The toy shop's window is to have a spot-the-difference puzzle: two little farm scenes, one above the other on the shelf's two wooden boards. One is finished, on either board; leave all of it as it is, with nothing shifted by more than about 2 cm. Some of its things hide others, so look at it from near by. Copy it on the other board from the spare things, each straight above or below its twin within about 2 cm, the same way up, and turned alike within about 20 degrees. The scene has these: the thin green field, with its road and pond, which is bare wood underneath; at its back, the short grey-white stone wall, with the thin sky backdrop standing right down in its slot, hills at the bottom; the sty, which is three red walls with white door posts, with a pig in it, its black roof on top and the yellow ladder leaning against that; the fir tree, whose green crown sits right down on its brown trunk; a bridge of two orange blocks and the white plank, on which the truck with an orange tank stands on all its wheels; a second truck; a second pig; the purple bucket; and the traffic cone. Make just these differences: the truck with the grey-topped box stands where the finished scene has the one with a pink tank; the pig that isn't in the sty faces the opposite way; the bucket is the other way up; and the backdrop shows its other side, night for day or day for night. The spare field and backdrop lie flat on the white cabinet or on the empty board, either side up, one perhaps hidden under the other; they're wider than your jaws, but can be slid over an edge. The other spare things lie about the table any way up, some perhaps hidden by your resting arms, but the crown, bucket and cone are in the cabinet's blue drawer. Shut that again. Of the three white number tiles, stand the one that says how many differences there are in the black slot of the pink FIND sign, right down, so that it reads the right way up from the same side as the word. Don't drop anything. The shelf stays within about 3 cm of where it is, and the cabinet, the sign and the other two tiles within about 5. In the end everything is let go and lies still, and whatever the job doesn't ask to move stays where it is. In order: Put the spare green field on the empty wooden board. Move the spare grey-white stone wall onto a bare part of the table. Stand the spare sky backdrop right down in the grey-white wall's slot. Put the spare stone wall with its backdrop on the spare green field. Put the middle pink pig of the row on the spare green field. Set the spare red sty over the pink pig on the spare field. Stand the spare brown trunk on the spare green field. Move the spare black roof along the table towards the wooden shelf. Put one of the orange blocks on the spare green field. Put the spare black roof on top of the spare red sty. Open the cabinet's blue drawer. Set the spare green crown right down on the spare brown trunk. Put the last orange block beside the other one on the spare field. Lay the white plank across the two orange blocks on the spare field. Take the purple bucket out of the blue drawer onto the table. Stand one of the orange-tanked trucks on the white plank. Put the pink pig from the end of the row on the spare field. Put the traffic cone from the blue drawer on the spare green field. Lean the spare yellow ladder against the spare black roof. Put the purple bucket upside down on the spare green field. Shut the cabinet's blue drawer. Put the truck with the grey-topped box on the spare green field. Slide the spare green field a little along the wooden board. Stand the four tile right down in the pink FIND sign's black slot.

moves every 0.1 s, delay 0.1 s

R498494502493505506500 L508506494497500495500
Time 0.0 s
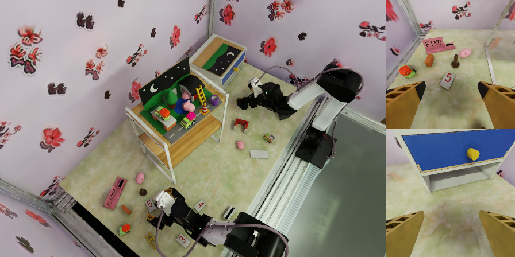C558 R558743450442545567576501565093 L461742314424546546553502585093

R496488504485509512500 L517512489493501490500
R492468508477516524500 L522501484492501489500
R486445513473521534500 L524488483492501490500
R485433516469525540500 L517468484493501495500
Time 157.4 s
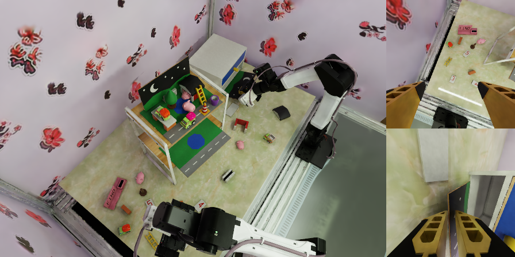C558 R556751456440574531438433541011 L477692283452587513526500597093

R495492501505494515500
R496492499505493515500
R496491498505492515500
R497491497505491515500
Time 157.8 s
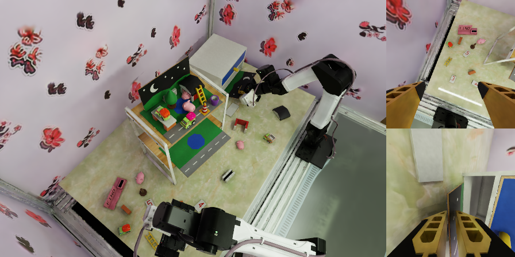C558 R555750456430565530446424536011 L477692283452587513526500597093

R498492495504490515500
R499493494503489515500
R497488498503489514500
R494484502504488513500
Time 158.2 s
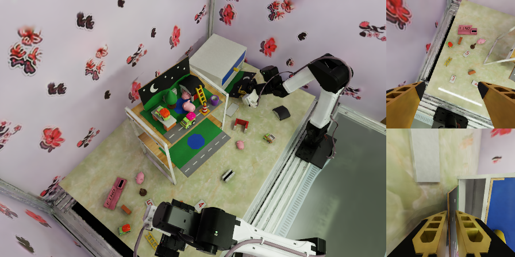C558 R554750457420555526453417531011 L477692283452587513526500597093

R495484504504491511500
R496486506504494508500
R498490502502496505500
R499494498501498503500
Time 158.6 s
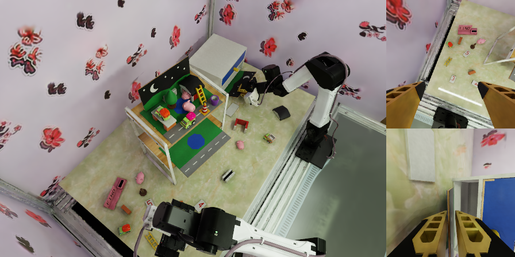C558 R553748458415548521458413528011 L477692283452587513526500597093

R500496498
R501496498
R501497498
R501497498
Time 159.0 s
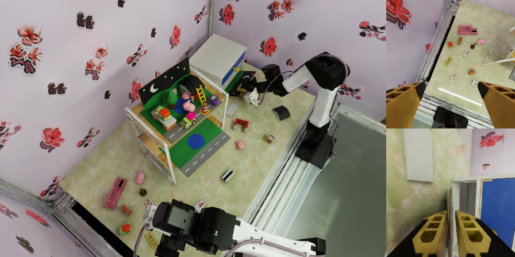C558 R552747458414547521459413527011 L477692283452587513526500597093

R501497498
R501497497
R501498498
R502499498
R502500498
R502500498
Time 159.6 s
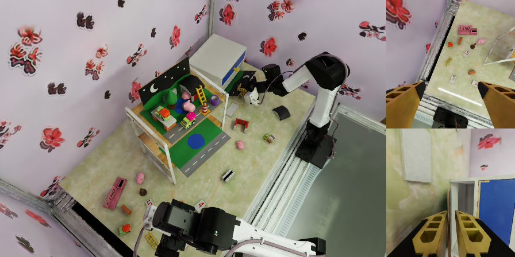C558 R552747458413546520460412526011 L477692283452587513526500597093

R502500498
R502500499
hold
hold
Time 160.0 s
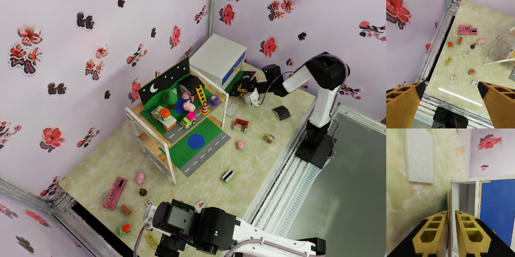C558 R553747457413546520460412526011 L477692283452587513526500597093

hold
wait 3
R500499500500500500488
R500499500500500500489
hold
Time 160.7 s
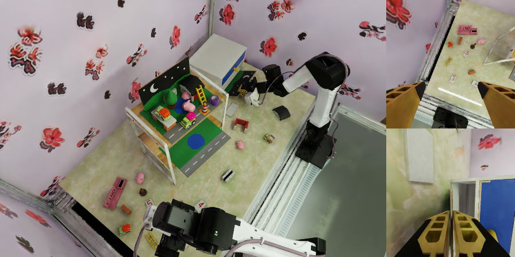C558 R553747457413546520460412526003 L477692283452587513526500597093

hold
hold
R503497496498500499497
R505496491496499497497
R511492486495499497497
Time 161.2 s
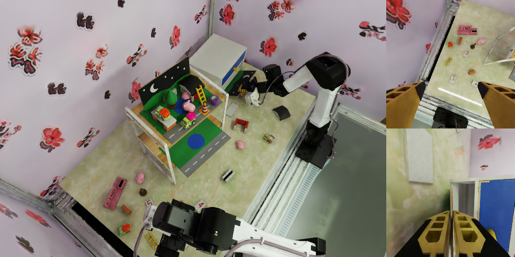C558 R553746457413546520460412527003 L477692283452587513526500597093

R515489483494499496497
R522486477493499496497
R525482474493498496497
R517475471490498495497
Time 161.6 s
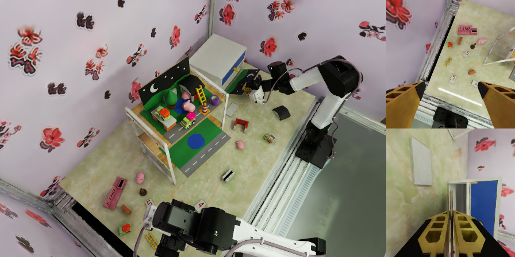C558 R558739454414547520459413529003 L477692283452587513526500597093

R507470471487498494497
R495473460481496491497
R486473452477495489497
R484476440474494485497
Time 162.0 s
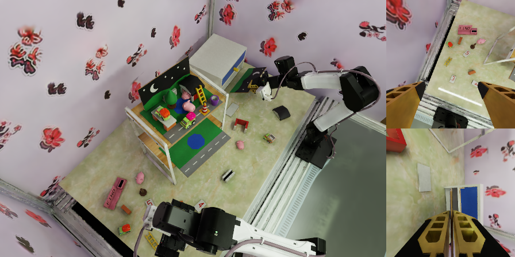C558 R560726445415550514457417534003 L477692283452587513526500597093

R489479435472495481497
R496481432473496478497
R502481430474496476497
R510484428476497473497
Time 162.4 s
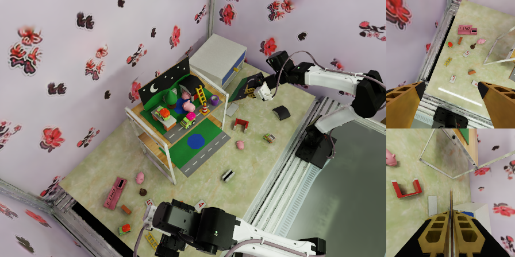C558 R553715425421560493443431545003 L477692283452587513526500597093

R517486427478497470497
R523490428481498466497
R528494431483498464497
R524496435488500463497
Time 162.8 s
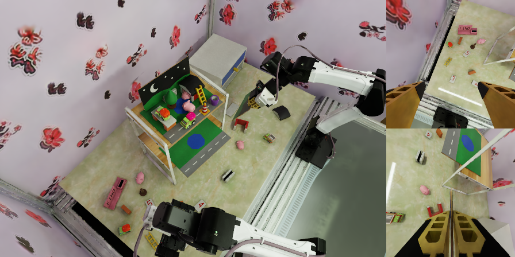C558 R554707402437573473426454549003 L477692283452587513526500597093

R519499438492502463497
R508504439497504464497
R500506441501506466497
R486508445505511470497
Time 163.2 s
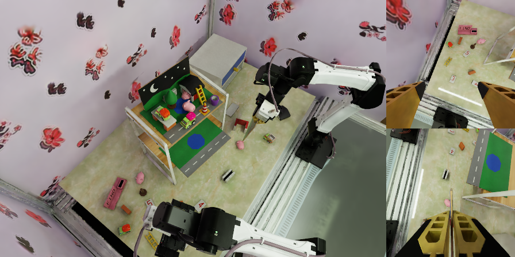C558 R556702378461585463413481546003 L477692283452587513526500597093

R474509448507515475497
R455511452506520484497
R441513454505523491497
R438522457504524494497
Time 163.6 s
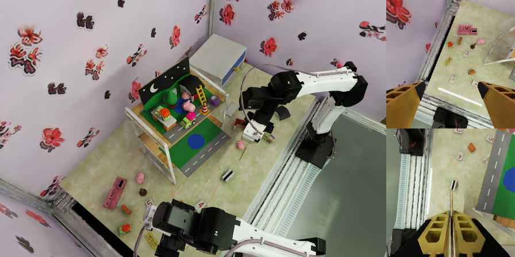C558 R546702358476591467415496552003 L477692283452587513526500597093

R438528456504524496497
R448535457504522496497
R454539457504520496497
R463538464504515497497
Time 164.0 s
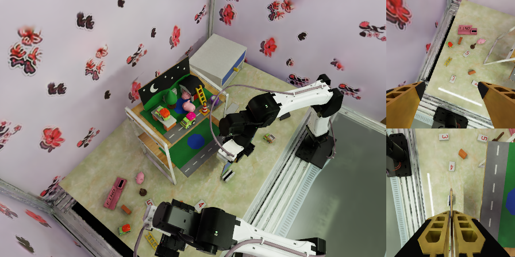C558 R529710343476593473426500567003 L477692283452587513526500597093

R468537470505509498497
R482529486504505498497
R494521498504503498497
R499514503504502499497
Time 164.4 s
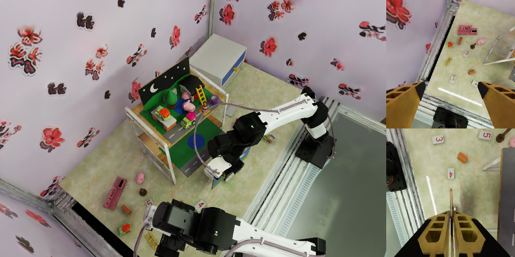C558 R522718334477594475431502573003 L477692283452587513526500597093

R500513503504501499497
R499507501504501500497
R497505500503501501497
R498504500503501501497
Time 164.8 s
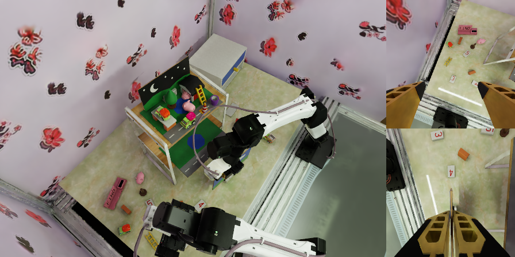C558 R523721335478595476432503573003 L477692283452587513526500597093

R497504501504500501497
R498505502503500500497
R499504501
R499504500
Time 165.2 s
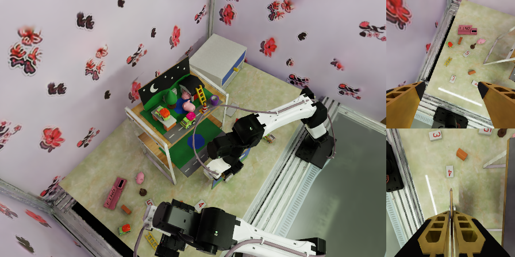C558 R522721335477595477432501574003 L477692283452587513526500597093

R499504499
R500504498
R500503498
R500503498
R500503498
R501502499
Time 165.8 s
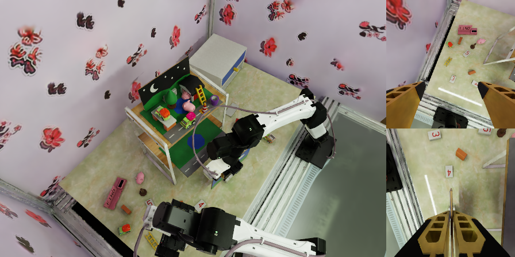C558 R522721335477595478432501574003 L477692283452587513526500597093

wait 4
R502501501
R499503500501499501497
R497506499500498502497
R497512499
R498518499500498501497
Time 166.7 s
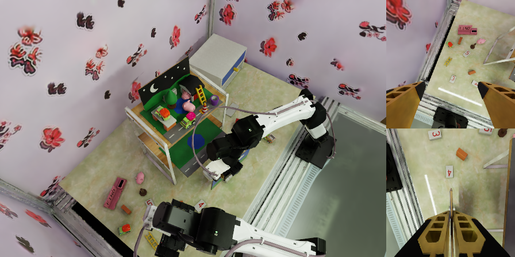C558 R522722335477595478432501573003 L477692283452587513526500597093

R501519501501499500497
R501515501501499500497
R500508501
R499504500
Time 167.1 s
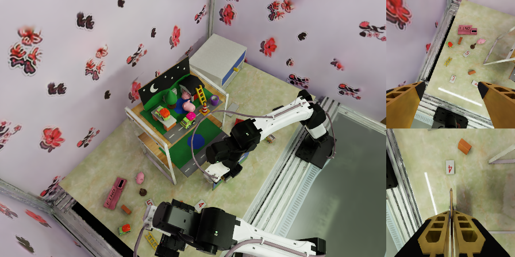C558 R523727335480596480432502573003 L477692283452587513526500597093

R498504499
R497505499499500503497
R497505499
R498503499
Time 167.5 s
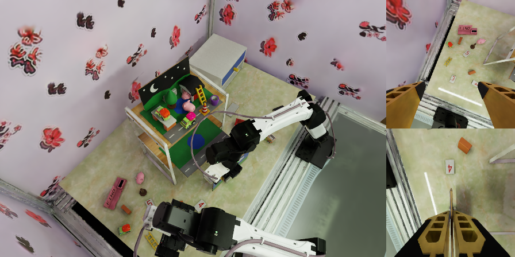C558 R523728335480596480432501573003 L477692283452587513526500597093

R497499499
R498499499
R498499499
hold
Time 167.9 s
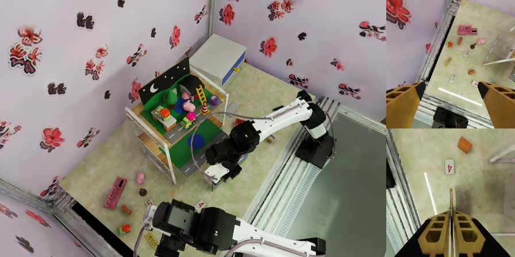C558 R523729335480596480432501573003 L477692283452587513526500597093

R499497500
R499495500
R499494500
R499492500
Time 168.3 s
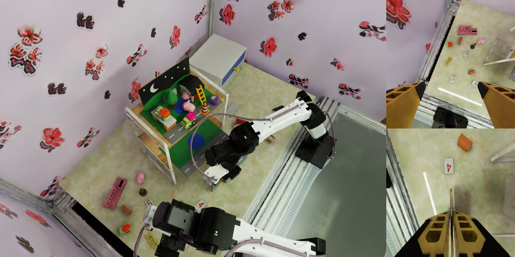C558 R522731336479596480432500573003 L477692283452587513526500597093

R500492500
R500492500
R500494500
R501497500
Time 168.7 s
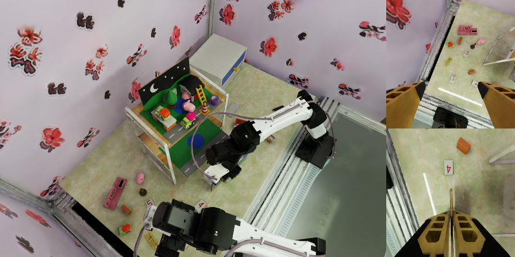C558 R522729335478595480432500573003 L477692283452587513526500597093

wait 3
R500501500
R499502499
R499503499
R498505499
R498507499499500500497
R498509498
R499512498
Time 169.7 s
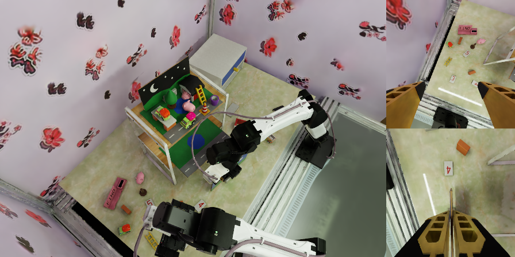C558 R522729335477595479432500573003 L477692283452587513526500597093

R498511498
R497508498
R497507498
R498508498
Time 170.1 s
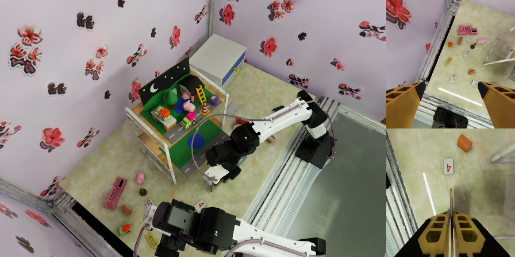C558 R522732335478595480432500573003 L477692283452587513526500597093

R499508498
R500507499
R499505499
R500504499
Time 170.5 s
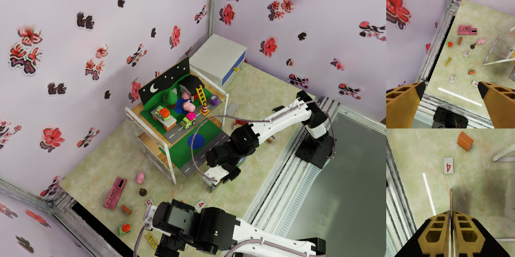C558 R522734335478595479432500573003 L477692283452587513526500597093

R500503499
R499504499
R499504499
R499504499
R499504499
R499503499
R499503499
R500500500
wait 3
R500500500500500500523
R500500500500500500523
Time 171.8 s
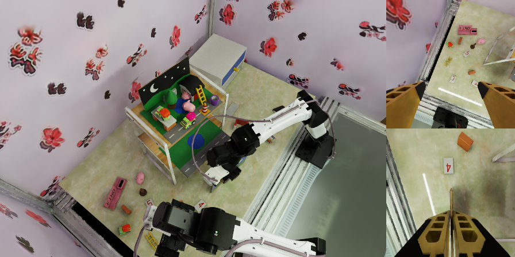C558 R522734335477595479432500573006 L477692283452587513526500597093

R501500500500500500517
hold
hold
hold
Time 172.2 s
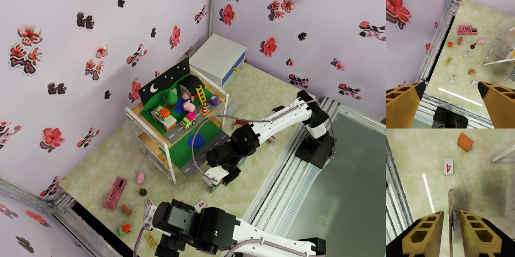C558 R522734335477595479432499573025 L477692283452587513526500597093

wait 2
R504491503500500498500
R508483506500499496500
R511474508501499496500
R513467509501499497500
R516460514 L498495507501498505500
